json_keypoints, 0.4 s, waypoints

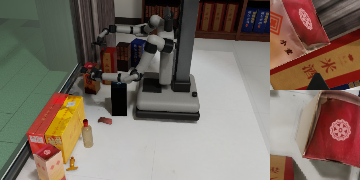R 596 -192 366, 20 39 -90, 97 6 24, 90. L 602 -37 282, 27 -95 -17, -45 -28 85, 0. Base. Camera 118 1812 1379, 7 -82 -56, -100 -8 0
{"right": {"points": [571.2, -239.1, 473.3, 542.3, -195.7, 352.1, 648.7, -189.0, 378.9]}, "left": {"points": [569.8, 77.1, 303.2, 597.7, -39.4, 290.9, 606.6, -33.7, 273.9]}, "base": [0.0, 0.0, 0.000]}

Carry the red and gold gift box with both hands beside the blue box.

{"right": {"points": [571.8, -239.0, 473.2, 542.0, -195.7, 352.2, 648.3, -188.3, 378.4]}, "left": {"points": [571.1, 77.3, 301.7, 598.2, -39.5, 290.4, 607.2, -34.1, 273.4]}, "base": [14.5, -14.3, 0.028]}
